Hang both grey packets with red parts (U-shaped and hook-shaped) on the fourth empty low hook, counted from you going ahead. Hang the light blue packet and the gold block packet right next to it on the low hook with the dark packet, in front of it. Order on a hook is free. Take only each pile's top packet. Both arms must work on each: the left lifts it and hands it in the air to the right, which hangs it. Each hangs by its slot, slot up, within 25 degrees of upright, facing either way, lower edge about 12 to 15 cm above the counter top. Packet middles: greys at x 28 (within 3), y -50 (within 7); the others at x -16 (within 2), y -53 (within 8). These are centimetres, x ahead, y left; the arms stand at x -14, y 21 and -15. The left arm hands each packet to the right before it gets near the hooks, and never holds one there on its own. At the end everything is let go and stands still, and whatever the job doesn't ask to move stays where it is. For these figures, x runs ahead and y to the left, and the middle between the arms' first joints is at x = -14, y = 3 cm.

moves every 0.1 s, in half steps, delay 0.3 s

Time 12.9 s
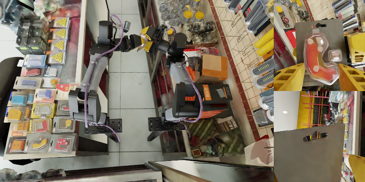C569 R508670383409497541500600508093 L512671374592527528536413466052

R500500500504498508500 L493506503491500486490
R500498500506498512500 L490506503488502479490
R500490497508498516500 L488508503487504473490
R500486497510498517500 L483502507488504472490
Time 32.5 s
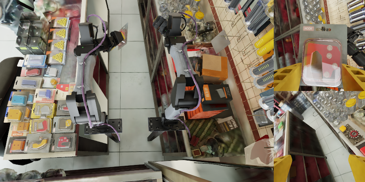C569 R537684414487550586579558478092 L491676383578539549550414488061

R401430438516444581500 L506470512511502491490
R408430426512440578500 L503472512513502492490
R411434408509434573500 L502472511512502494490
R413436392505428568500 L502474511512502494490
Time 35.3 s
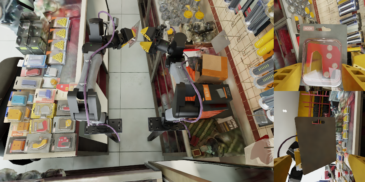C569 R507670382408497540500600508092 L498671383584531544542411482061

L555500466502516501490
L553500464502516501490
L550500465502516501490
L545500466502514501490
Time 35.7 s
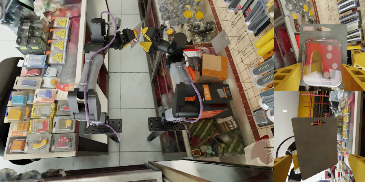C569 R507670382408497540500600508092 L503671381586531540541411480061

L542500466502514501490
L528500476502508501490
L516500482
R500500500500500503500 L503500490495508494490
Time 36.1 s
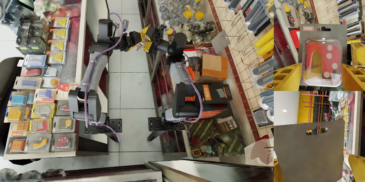C569 R507670382408497540500600508092 L510671377589531533540411477061

R500500500503500507500 L497502493487514488490
R500500500505500511500 L496502495484514481490
R500496503507498515500 L491502499483512475490
R499496504508498516500 L492498497486510472490
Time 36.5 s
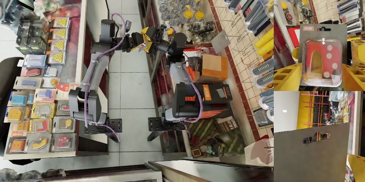C569 R507670382408496540500600508092 L511671376590531530538410477061

R499490504511498515500 L492498497488510469490
R500488503511498515500 L492504497486510468490
R500490503508500516500 L488502499486508468490
R500492503506500512500 L494500498490508476490
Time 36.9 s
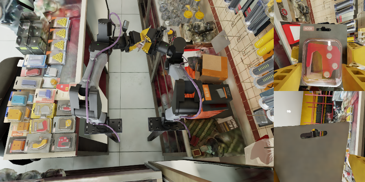C569 R507671382409490539493599511092 L509671377594523526528405483061

R500490503504502508500 L499498494495508484490
R499490504503502507500 L504498491499506492490
R500496507 L504504488497506493490
R500500507 L503508490498504496490
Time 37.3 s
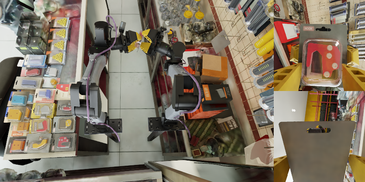C569 R507670382409484537488598514093 L507671378596513524516402487061

R501502508 L503512490498504496490
R500502507 L501510491
R501500506 L502504494
L501500496
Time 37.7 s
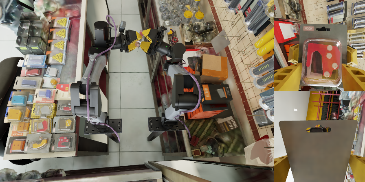C569 R508669382409482538487598514093 L508671378597511522514402487061

hold
hold
hold
R500500500501500498492
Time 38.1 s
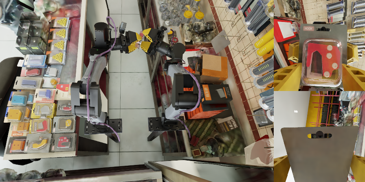C569 R508669383410482539486598514093 L508671377597510521513402487061

R500500500501500498492
R498498499501500498483
R498498499501500498492
R500498500501500498492
R500498500501500498492 L501502498497500500516
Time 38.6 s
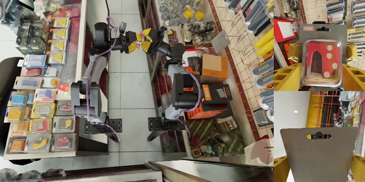C569 R508669383410482539486598514090 L508671377597510521513402487061

L501500498497500500516
L501500498499500502511
hold
R500494497
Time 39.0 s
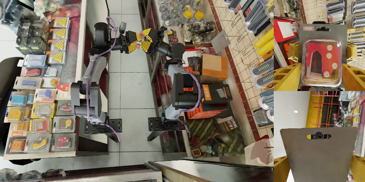C569 R508670383410482539487598514090 L508671377597510521513402487076

R500494497
R500494497 L485496504502498501500
R500494497 L467494508504496501500
R505488524506512499490 L436494523504488505500
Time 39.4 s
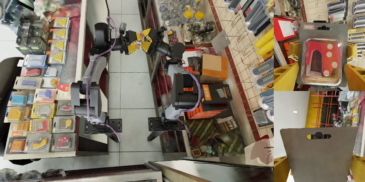C569 R508670383410483539487598513090 L508672377597511521513401489076

R512482548507524497490 L411494537505480506500
R524480589507546490490 L392502557503466512518
R533482618507562483490 L382518575500456517518
R544496623504570471490 L369538585495446524509
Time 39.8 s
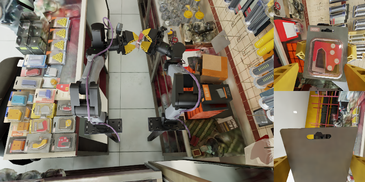C569 R508670385411483542488598515090 L500673380595513528516402490076

R547512618501572461490 L355554595492438529500
R555530602494570451490 L341568590486434532500
R557538586490566443490 L331572583484432535500
R560544563487558436490 L325570568483434537500
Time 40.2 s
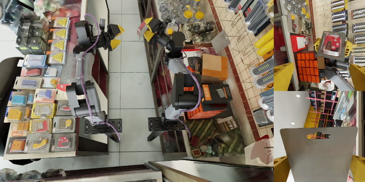C569 R514667402425489566504598520090 L480674389584520550526404494093

R562544547486552431490 L320568554481436536500
R562544527482544425490 L314568538479438536500
R561538515481538424490 L312570524477440535500
R560532499478530422490 L312570507474442536500
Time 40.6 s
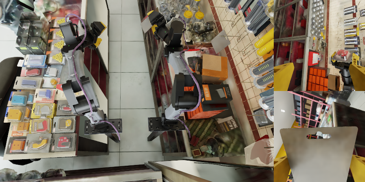C569 R522673414449512585536593508090 L454682398559536572540409512093

R561530487476526421490 L313568492471442536500
R565528478474524424490 L314566476470444535500
R570526472471524427490 L315564465467446535500
R585526475471534437490 L317564449465448534500
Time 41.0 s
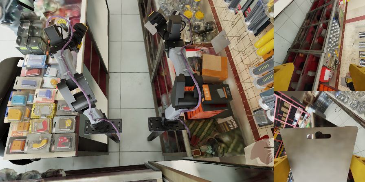C569 R530679416470534589563577492090 L430689399533549580546417532093

R599524480472544447490 L320564438462450532500
R612524485475556457490 L326562420459450529500
R621528489478566462490 L331560409457452528500
R627536488481574464490 L340560396456454527500
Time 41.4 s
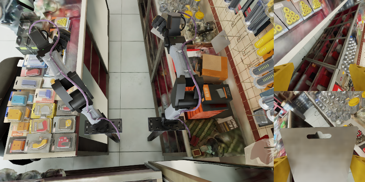C569 R542684413500555584583546470090 L400697390500565576546432558093

R631538484483578465490 L347560387454454523500
R633524473486582465490 L357564377452456522500
R633508466493584463490 L365566370450458521500
R631494456495582459490 L376568358448458517500
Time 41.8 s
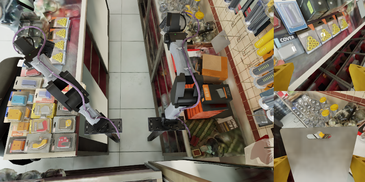C569 R558688411534560573578525442090 L377704375476576560537450578093

R624488449497580456490 L382568353447460516500
R619488445497576456490 L392564342446460513500
R616488446497570456490 L401560337445460512500
R618498450497560466490 L423550358451466509500
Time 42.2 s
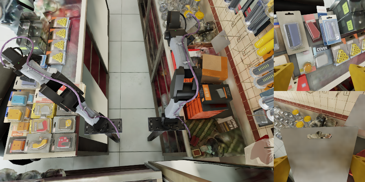C569 R575688406567553552556510418090 L360712354460584536522471593093

R621508457499550474490 L440542382456474505500
R612518468500540483490 L461530427470484503500
R600528481502530487490 L475522460479490502500
R575538495501518491490 L481516479486494502500
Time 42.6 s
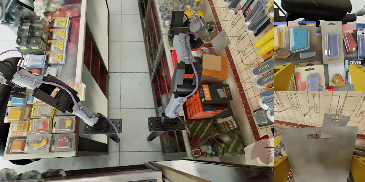C569 R592687399586541529532500405090 L348718332452587511507492599093

R558546502497510493490 L482516484487494501500
R541546505496506495490 L483516485490494500500
R531544508497504498490 L484516488490494500500
R523540506 L488516489493494500500
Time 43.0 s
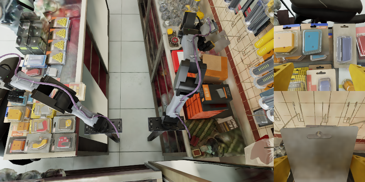C569 R606688397591537520521502402090 L347719329452587505505497600093

R518540506 L491508491496496499500
R514540505 L494502495
R509540504494502501490 L495498496
R508540503494502501490 L498500499
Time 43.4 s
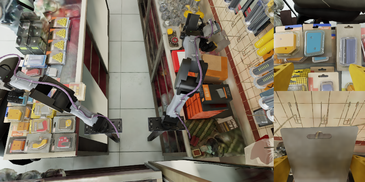C569 R609689397592535520520502402090 L346722328452588501503501600093

R509538501494502501490
R509538501494502501490
R507534500494502501490
R506520499
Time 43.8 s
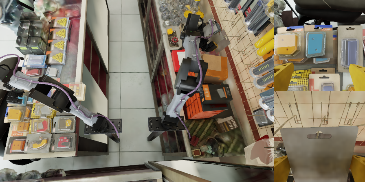C569 R609690398592535520520502402090 L345721327451587501503501600093

R503504500
R502496501
hold
hold
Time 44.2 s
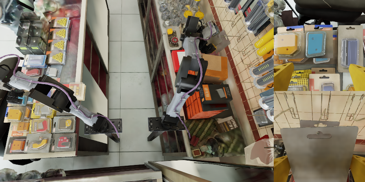C569 R610694398592536518519499402090 L345721327452588500503501600093

hold
R501500498499500502490 L477504501503506510492
R502504497 L453508500503510520492
R504504498498498503490 L444532489505510521483
R506506499499498504490 L448558480504508518483
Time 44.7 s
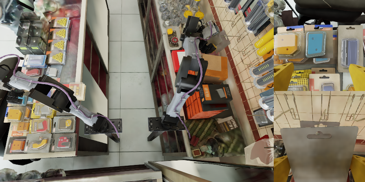C569 R610694398592536518519500402090 L345721327452588500503501600089

R506506502501498506490 L476580482501506508487
R505506504501496506490 L496584492502508501500
R503506507503496507490 L503568507501508498500
R502506511504494508490 L500554510503508500500
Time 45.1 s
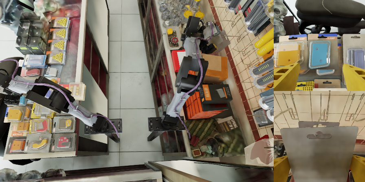C569 R611695397591537518519500402090 L338728322446584500502501600068

R503506510504494508490 L496538512503508500500
R505506511507494507490 L500534510503508500500
R503502510505496506490 L501524508503506500500
R501500508505496504490 L501516508502506501500
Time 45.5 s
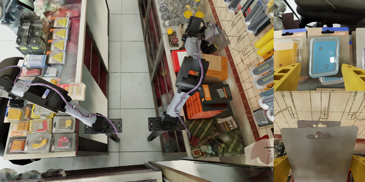C569 R612696398590539519521501402090 L338736322448585499503502600067

R497500508 L503512510503506502500
R498498506 L501510508503506502500
R498500506 L503510507503506502500
R499500504 L504512508503506500500
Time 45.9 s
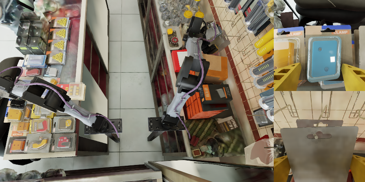C569 R613696398589540521522503402090 L338738322449586499503503600067

R498498503 L505512506
L504508505
L503506502
L503504502
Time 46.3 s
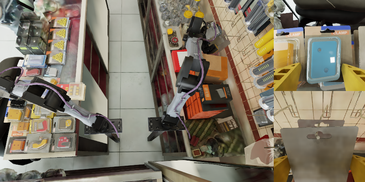C569 R613696399589541522522504403090 L338738322448585500504502600067

L502502501
hold
hold
R506500505501502496490 L501502498500500500492
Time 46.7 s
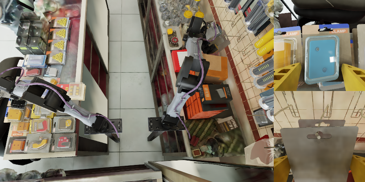C569 R613696399589541522522504403090 L338739323448586502506502600067

R513500507500504490490 L501502498500500500492
R519506509499506487490 L501502498500500500483
R523514506496508485490 L500500500500500500483
R524518500495510484490 L498498499499500502483
R526518494495514484490 L498496499499500502483
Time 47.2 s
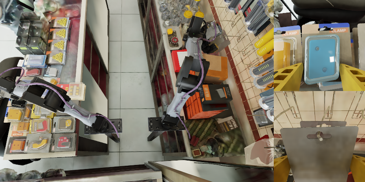C569 R613696400589539523523505403090 L338739323448586502506502600054

R526514492495518484490 L500496500500500500492
R526508492496520485490 L500494500500500500492
R525506493498520486490 L500492500500500500492
R527500497499520487490 L500490500
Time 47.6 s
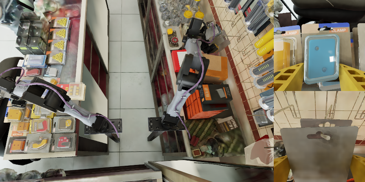C569 R616699402592534520521502402090 L338739323448586502506502600053

R521500498500516490490 L500472500
R517500497497512493490 L502456501
R511500495498508496490 L506416502
R508498496498506496490 L512374504
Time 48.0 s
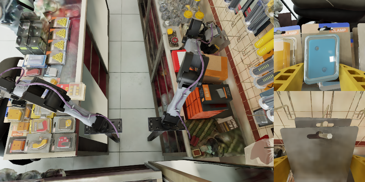C569 R618700402595530514514501401090 L338739323448586502506502600053

R508500496497506498514 L519336514504502505490
R508498496498506496500 L525306523509504509490
R500496497 L540320557516512509490
R490494497498500499500 L557350591521518505490
